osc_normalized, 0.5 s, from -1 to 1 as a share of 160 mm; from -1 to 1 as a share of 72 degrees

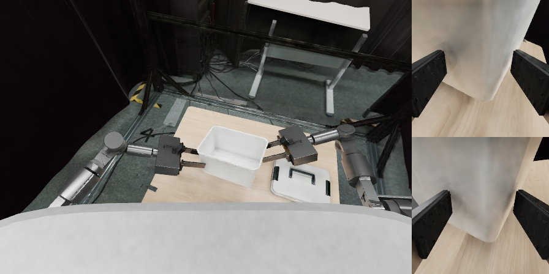R 447 -230 144, -14 95 -29, 96 7 -26, 57. L 427 20 139, 0 -95 -30, -96 -8 26, 60. Base. Camera 62 0 837, 56 0 -83, 0 -100 0

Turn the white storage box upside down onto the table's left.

[-0.020, 0.175, 0.220, 0.148, 0.465, -0.167, -0.15, 0.072, 0.155, 0.186, -0.172, 0.457, 0.031, -0.23, 0.000, 0.000, 0.000]
